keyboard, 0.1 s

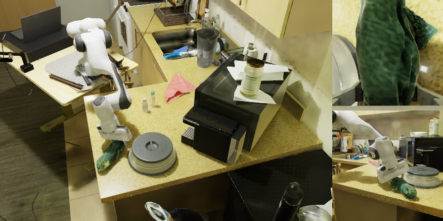R -252 1213 1188, 30 94 -15, -83 34 44, 61. Camera 1240, 0 64 77, 100 0 0

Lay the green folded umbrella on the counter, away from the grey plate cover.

> r4 x40
